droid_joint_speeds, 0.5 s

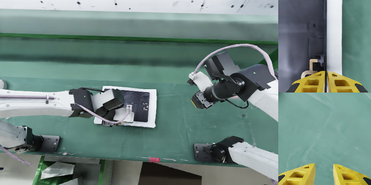R joints 25 68 54 -65 -2 -10, 198 -299 133, 16 11 -98, 58 -82 0, 21. L joints -68 103 61 -27 10 23, 122 30 38, -2 -39 -92, -100 4 1, 2. Camera -18 -70 653, 41 3 -91, 5 -100 -1

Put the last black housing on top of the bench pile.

[0.00, 0.00, 0.00, 0.00, 0.00, 0.00, 0.77, 0.00, 0.01, 0.00, 0.00, 0.00, 0.00, 1.00]
